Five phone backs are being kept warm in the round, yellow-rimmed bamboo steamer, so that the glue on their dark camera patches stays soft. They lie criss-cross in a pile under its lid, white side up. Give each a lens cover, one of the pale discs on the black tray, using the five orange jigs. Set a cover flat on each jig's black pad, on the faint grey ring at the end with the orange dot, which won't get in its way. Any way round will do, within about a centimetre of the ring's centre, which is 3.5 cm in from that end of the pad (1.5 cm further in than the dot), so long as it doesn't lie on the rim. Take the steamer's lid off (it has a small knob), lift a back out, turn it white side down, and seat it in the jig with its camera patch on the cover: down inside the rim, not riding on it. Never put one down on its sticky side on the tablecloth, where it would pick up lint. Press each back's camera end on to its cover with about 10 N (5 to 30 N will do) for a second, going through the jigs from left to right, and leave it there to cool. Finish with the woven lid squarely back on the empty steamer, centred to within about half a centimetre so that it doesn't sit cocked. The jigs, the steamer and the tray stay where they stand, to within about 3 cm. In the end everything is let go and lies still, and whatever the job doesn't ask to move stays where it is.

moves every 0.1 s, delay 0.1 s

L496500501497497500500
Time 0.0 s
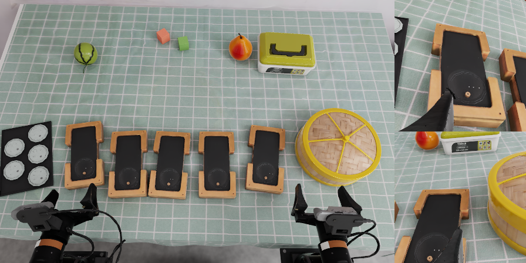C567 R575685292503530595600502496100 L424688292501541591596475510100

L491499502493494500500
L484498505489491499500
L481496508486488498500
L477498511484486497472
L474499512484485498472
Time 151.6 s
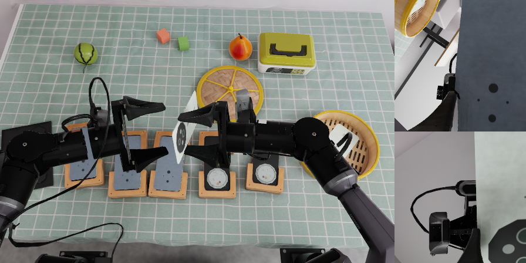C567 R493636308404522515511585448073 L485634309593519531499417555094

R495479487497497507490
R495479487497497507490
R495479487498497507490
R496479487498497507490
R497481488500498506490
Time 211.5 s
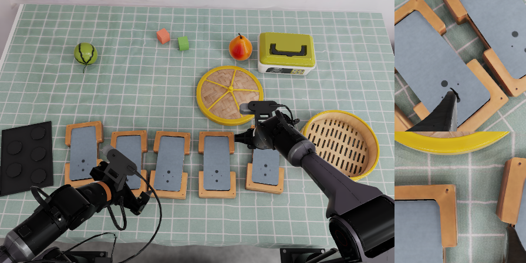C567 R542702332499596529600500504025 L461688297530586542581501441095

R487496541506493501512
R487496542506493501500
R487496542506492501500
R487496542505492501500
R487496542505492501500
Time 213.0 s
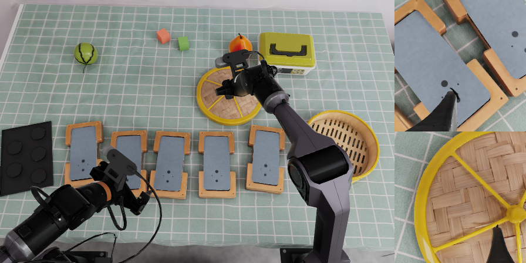C567 R527699373486589543595500531041 L461688297530586542581501441095

R500500508
R500499509501499500500
R500499509
R501499508500499500500
R502500505
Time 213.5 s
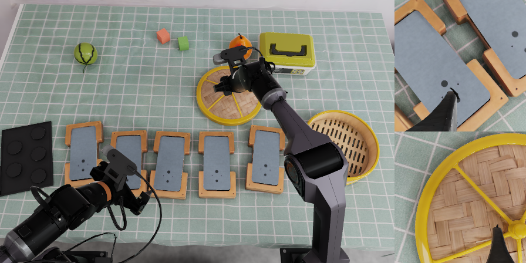C567 R526699376485589544594499533041 L461688297530586542581501441095

R503500502
R504500501
R503500501
R503500501
R503500501
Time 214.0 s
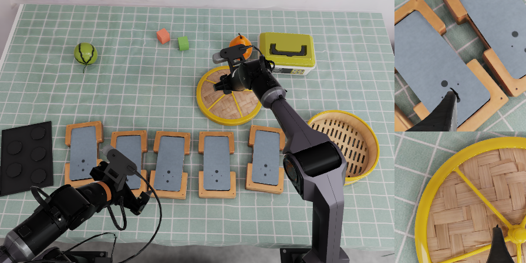C567 R526699377485589544594499534041 L461688297530586542581501441095

R503500500
R502500500
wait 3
R500505501
R500510502
R500511503
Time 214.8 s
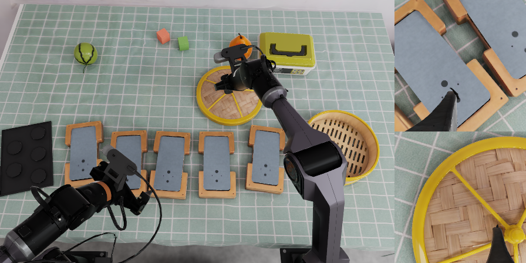C567 R527700377485589543594499533041 L461688297530586542581501441095

R499511503
R499511502
R499510502
R499510502
R499511501
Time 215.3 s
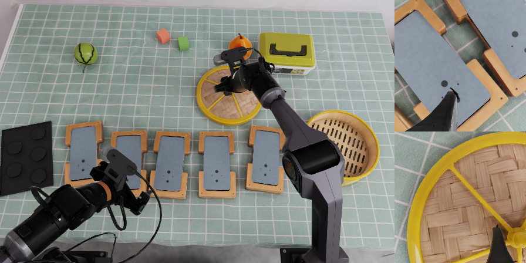C567 R527703377486589543594499533041 L461688297530586542581501441095

R500510501
R499508501
R499505501
R499503501
R500503501
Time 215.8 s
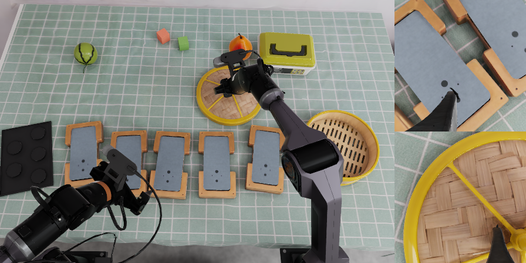C567 R527705377486589543594499533041 L461688297530586542581501441095

R500503501
R500503501
R499502501501500501460
R500501500501500500460
R500500500500500500473
R501501500500500500488
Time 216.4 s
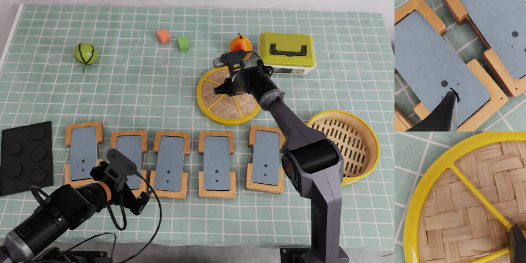C567 R526706378485589544594500533013 L461688297530586542581501441095

R500500499500500500488
R500500499500500500488
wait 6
R500492500
R500484500
R500472500
R500461501
R501450502
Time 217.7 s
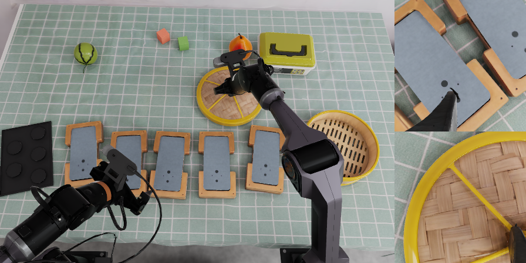C567 R526703377485590541594500534013 L461688297530586542581501441095

R502444502
R512449497503504501490
R520456491502506501490
R530468486502508500490
R536478482502509499490
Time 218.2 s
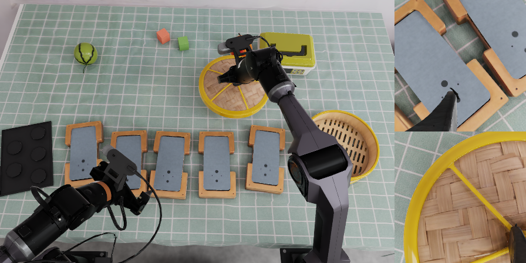C567 R530687374486589543595501530013 L461688297530586542581501441095

R538484480502510499490
R538484482503510500490
R537482484504510500490
R537482485504510500490
R537482485504510500490
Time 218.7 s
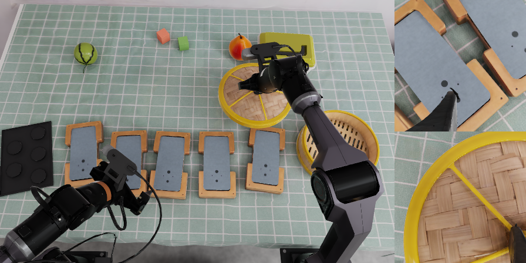C567 R546684364493590542599500517013 L461688297530586542581501441095

R537484484504510500490
R537485483504510500490
R537486483504510500490
R537487484504510500490
R538488484504510500490
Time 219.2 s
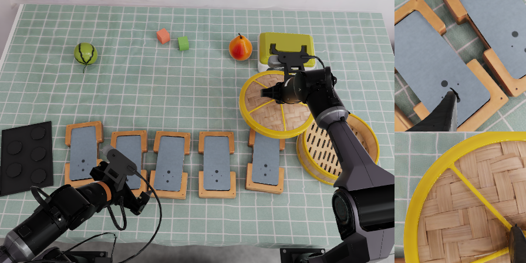C567 R559681356498590543600500504013 L461688297530586542581501441095

R538489483504510499490
R538490483504510499490
R537491483504509499490
R538493483504509499490
R538494483503509499490
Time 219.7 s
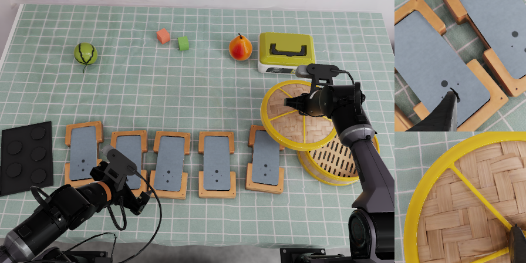C567 R575681346505590544599500489013 L461688297530586542581501441095

R537494483503509499490
R537495483503509499490
R536496483504509499490
R536496483504509499490
R535496484504508499490
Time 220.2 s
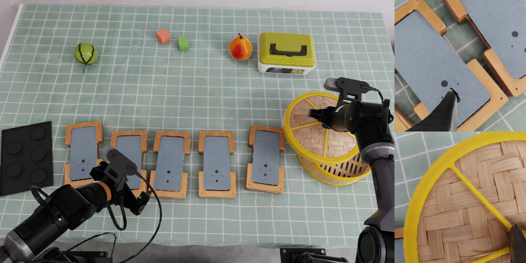C567 R591682336512590543597499475013 L461688297530586542581501441095

R524495491503505499490
R521494493503505500490
R519494494503504500490
R520495493503505499490
R514494497503503499490
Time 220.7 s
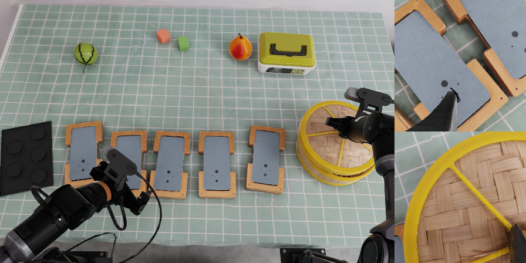C567 R600683331515590542594500467013 L461688297530586542581501441095

R511497499503502499490
R509499500503501499490
R509500500503502499490
R507498501503501499490
R504498503504501499490
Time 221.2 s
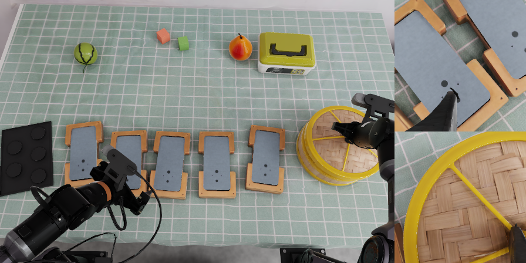C567 R603685328516590541593500465013 L461688297530586542581501441095

R503499504504500499490
R502501504503500499490
R502501505503500499490
R502499505503500499490
R502497505
